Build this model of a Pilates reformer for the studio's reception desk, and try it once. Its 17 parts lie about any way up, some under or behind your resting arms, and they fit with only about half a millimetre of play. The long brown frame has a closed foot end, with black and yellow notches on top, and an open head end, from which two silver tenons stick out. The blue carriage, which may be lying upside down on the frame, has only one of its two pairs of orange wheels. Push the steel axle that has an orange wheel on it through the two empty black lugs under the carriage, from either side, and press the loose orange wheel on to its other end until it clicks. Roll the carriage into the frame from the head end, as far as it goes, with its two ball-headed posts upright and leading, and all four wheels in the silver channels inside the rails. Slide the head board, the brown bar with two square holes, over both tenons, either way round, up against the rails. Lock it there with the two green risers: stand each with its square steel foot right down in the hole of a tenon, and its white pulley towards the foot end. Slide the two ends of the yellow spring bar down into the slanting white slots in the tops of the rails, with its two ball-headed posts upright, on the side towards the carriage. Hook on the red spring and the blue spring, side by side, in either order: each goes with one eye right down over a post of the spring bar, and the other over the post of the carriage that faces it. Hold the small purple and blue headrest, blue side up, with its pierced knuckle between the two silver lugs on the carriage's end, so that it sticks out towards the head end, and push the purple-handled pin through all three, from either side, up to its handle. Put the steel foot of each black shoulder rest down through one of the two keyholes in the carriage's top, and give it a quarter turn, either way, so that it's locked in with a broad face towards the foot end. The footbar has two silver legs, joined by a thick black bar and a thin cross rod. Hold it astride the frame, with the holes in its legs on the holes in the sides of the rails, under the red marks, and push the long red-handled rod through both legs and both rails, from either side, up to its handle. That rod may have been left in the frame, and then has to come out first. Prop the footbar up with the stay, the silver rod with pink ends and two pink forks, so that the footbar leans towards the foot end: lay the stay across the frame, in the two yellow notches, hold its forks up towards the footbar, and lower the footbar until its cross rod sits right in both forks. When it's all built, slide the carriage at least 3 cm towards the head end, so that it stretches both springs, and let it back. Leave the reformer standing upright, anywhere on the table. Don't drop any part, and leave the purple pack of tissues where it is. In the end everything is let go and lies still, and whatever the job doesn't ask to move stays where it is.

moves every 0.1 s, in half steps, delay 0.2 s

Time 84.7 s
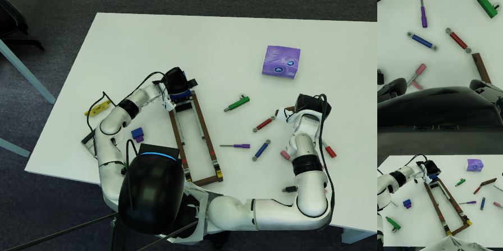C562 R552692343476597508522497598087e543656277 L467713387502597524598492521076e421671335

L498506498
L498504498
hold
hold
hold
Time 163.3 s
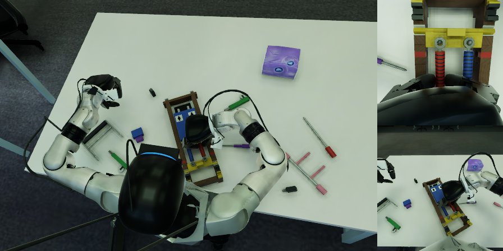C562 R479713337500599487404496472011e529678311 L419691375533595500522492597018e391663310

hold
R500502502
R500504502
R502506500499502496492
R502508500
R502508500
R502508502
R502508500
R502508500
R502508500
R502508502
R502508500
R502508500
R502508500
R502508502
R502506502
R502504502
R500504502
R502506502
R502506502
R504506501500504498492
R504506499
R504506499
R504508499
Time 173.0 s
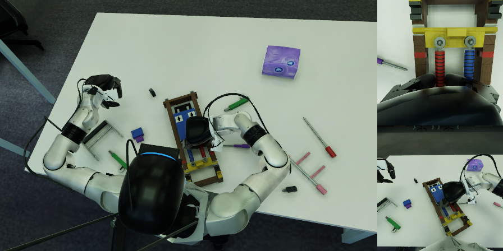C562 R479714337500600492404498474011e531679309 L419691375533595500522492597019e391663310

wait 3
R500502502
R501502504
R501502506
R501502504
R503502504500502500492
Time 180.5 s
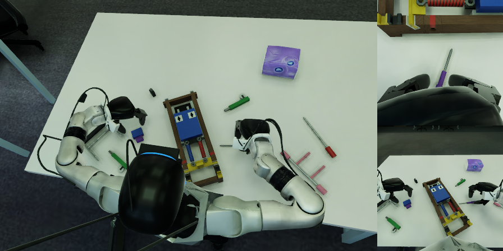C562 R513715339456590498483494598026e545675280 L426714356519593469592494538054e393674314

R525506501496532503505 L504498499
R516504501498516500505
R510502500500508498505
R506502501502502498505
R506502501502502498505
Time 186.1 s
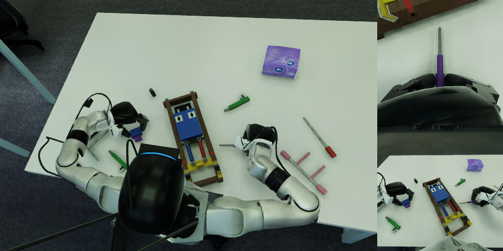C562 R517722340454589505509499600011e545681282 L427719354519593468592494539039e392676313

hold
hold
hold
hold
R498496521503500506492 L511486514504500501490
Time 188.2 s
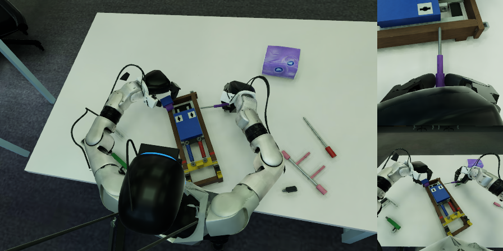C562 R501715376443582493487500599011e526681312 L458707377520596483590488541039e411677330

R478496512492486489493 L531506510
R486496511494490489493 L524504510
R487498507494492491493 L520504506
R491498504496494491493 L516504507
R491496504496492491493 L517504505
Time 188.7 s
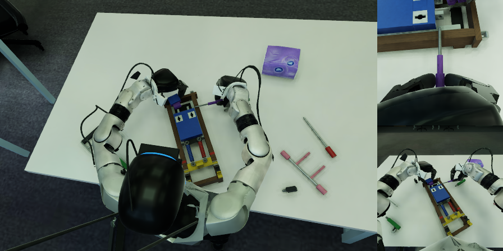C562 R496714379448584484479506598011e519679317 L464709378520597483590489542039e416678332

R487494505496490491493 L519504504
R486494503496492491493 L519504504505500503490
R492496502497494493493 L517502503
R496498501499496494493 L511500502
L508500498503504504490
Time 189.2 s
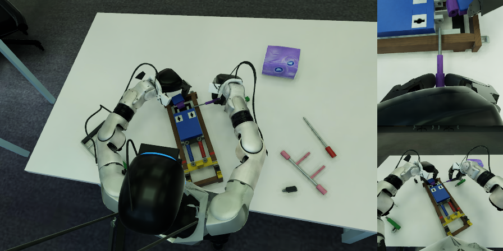C562 R494713379452585479476509596011e516677319 L466710380520597484589489543039e418678333

R496498501 L508500498503504504490
R496498501 L508500498
L508500498
L506498499
L504498499
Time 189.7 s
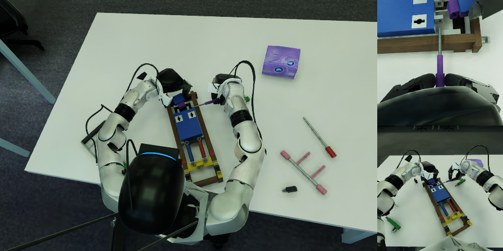C562 R494713379453586479475510596011e515677319 L467710379519597484590489543039e418678333

hold
hold
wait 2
L503498495
L504498489502500502490
L504500487
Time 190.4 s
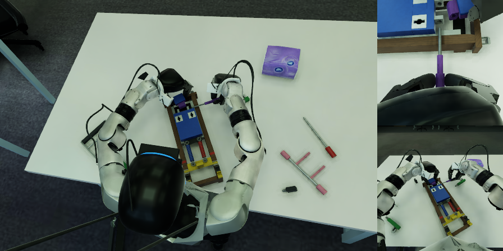C562 R494713379454586479474510596011e515677319 L468710379518597485590489541039e418678333

L500502490
L497502494
L491502496
L487504498
L489502498
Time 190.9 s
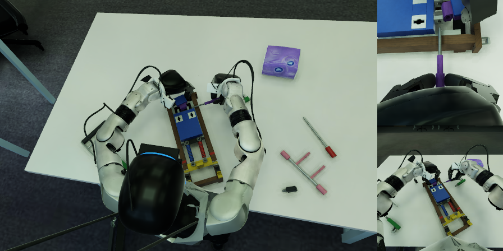C562 R494713379454586479474510596011e515677319 L468709377517598487591489541039e417678333

L493502497498502498490
L497500496498508498490
L499500496498514498490
L501502496498518498490
L503502495498520500490
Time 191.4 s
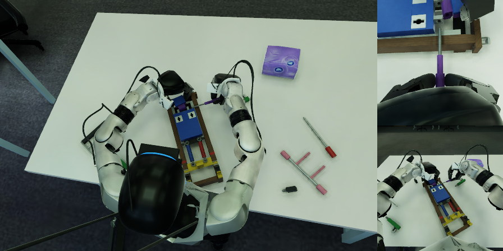C562 R494713379454586479474510596011e515677319 L468709377517598486592489537039e417678333

L503504493498522500490
L503504493498516500490
L500504492498510500490
L500504492
L502502491
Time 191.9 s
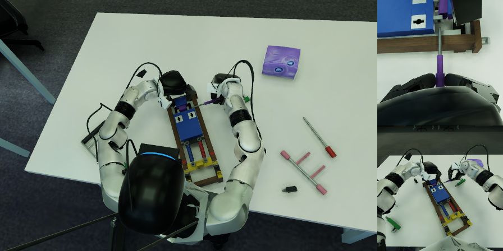C562 R494713379454586479474510596011e515677319 L469709375515597483596489524039e420677334

L501504494
L499506494
L499506494
L499504496
L499504496
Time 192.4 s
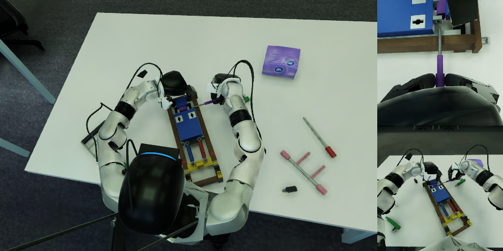C562 R494713379454586479474510596011e515677319 L469709374515598484597489524039e419677334

L497504496
L499504496
L499504496
L498504498
L500502498
hold
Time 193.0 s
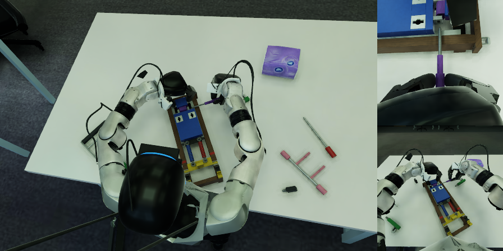C562 R494713379454586479474510596011e515677319 L469709374515597483596489524039e419677334

hold
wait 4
R500498498 L500502498
R497498496498500502493 L501504496
R497498496 L501504494
R497498496496500503493 L503504493
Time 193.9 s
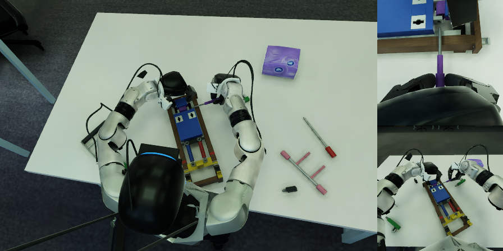C562 R493713379454586479474510596011e515677319 L469709374515597483596489524039e419677334

R497498496 L501504494
L501504496
L501504496
hold
hold
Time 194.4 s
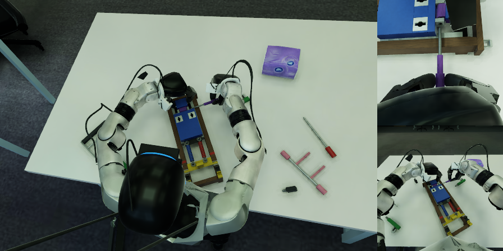C562 R493713379454586477473511596011e515676319 L469710373515597483596489524039e418678333

hold
R498500500 L498500502
L499500504
L499500504
L499500504
L497500505
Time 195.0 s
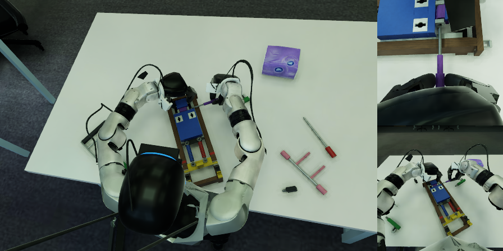C562 R493712379453585477474511596011e515676319 L469710373515597482597489524039e419678333

L497500505
L497500505
L497500505
L496500503
hold
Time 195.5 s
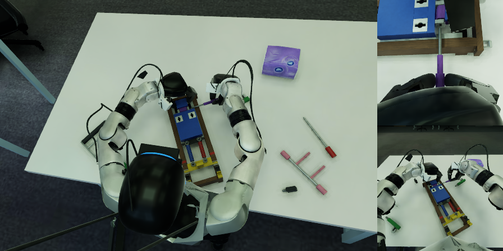C562 R493713379453585477474511596011e515676319 L469710373515597482597489523039e419677334

hold
hold
R498500498
hold
R496500499
R498500498
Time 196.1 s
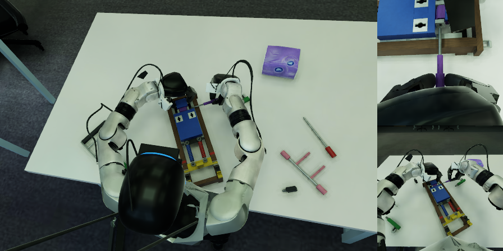C562 R492712379453585477474511596011e515677319 L469710373515597482597489523039e419677334

R496500499
R493500497
R496502499
R496502499
R498502498
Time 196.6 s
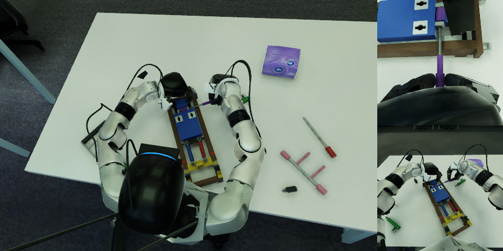C562 R491712378453585477474511596011e515677319 L469710373515597482597489523039e419677334

R495502497
R493502497
R493502497
R495502497
R493502497
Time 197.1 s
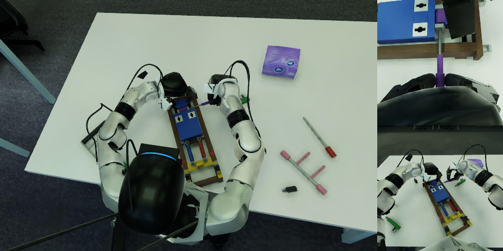C562 R491712378453585478474511596011e515677319 L469710373515597482597489523039e419677334

R493502497
R493502497
R493502497
R493502497
R493502495
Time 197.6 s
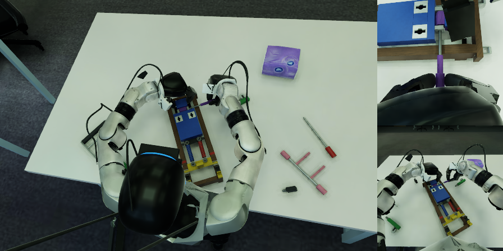C562 R490712378453586478474511596011e515677319 L469710373515597482597489523039e419677334

R491502496
R489502496
R491502496
R489502496
R487502494
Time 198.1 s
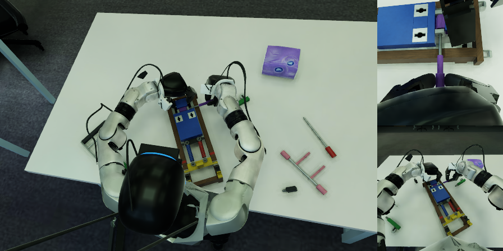C562 R488712378453585478474511596011e515677319 L469710373515597482597489523039e419677334

R483502495
R480502494
R483504495
R487502494
R491502496
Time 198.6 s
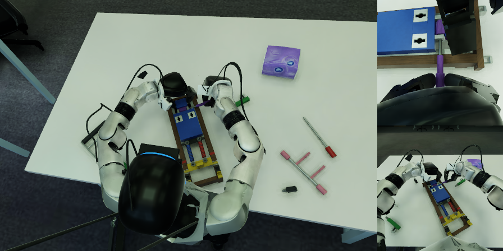C562 R485712377453585478474511596011e515677319 L469710373515597482597489523039e419677334

R495502497
R498502498
R498502498
R498502498
R498502498
R498502498
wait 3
L502500500500500500520
L500500500500500500520
L502500500500500500516
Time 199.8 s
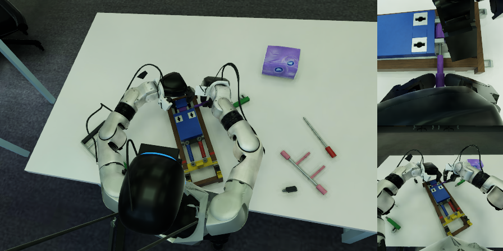C562 R484712377453585478474511596011e514677319 L469710373515597482597489523039e419677333

L504496501502500498511
L504496501502500498508
L504496501502500498507
L502498500502500498506
L502498500500500498505
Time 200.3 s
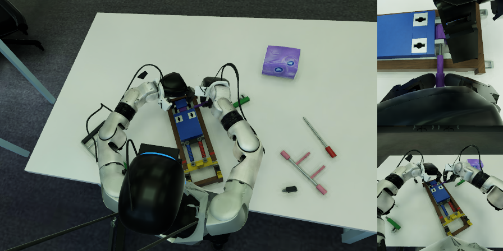C562 R484712376453585477474511596011e514677319 L469710373514597482597490524047e419677333

L502498500500502500505
L500498502500500500505
L502498500500500500505
L502498500500500500505
L502498500500500500505
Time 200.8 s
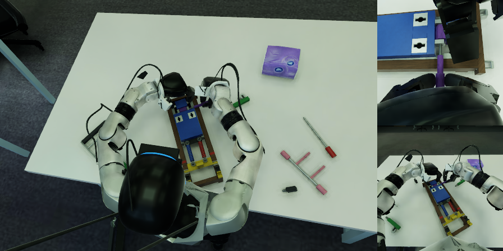C562 R484712376453585477474511596011e514677319 L469710373515597483597490524048e419677333

L500500500500500500505
L500500500500500500505
R500500500 L500500500500500500505
R498500498
R496500499
R494500499
R493500497
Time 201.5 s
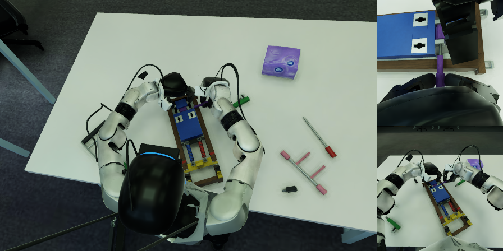C562 R484712376453585477474511596011e514677319 L469710373515597483597490523048e419677333

R489500498
R487500496
R489500498
R487500498
R487500496
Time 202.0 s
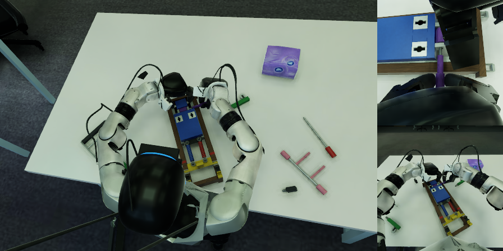C562 R482712376453585477474511596011e514677319 L469710373515597483597490523048e419677333

R483500497
R481500496
R483500497
R481498498
R483498497
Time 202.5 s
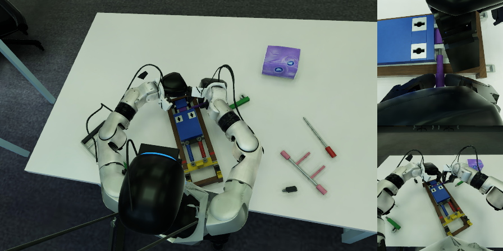C562 R482713375453586478476511596011e514677320 L469710373515597483597490523048e419677333

R485498497
R491498498
R496498499
R496498499
hold
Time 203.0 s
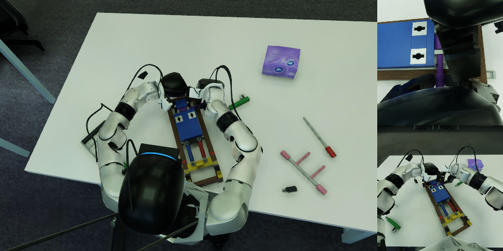C562 R480713375453586478474511596011e513678320 L469710373515597483597490523048e419677333

hold
R498498500498500502520
R498500500498500502520
R498500500498500502516
R503498504502502500511
R505498503502502500509
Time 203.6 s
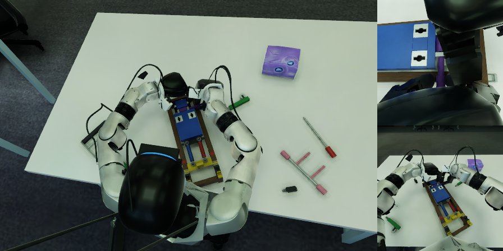C562 R479713374453585476473512596017e513678320 L469710373515597483597490523048e419677333

R505498503502502500507
R503498504502502500506
R502500502500500500506
R502500502500500498505
R502500500500500498505
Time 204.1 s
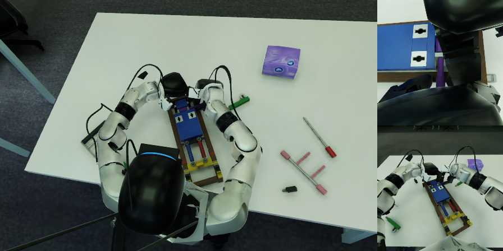C562 R479713375452585477474511596020e513678320 L469710373515597483597490523048e419677333

R500500500500500500505
R500500498500500500505
R500500500500500500505
R500500500500500500505
R500502500500500500505
